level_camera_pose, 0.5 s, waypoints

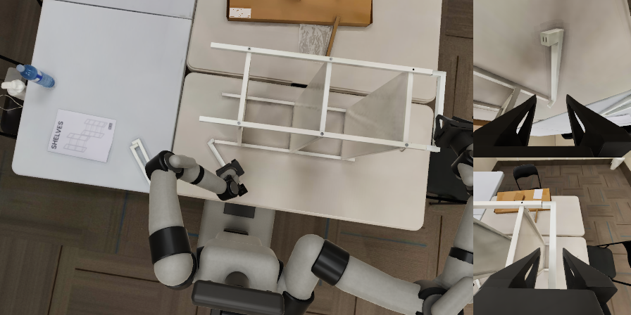R 585 767 173, 9 66 75, 99 1 -13, 40. L -45 1219 58, -17 95 28, -84 1 -54, 52. Camera 1309, 0 100 9, 100 0 0
R646692293509566575599501487040 L489805264483595528416501446052

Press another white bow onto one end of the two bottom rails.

L489808265482594529415500447052
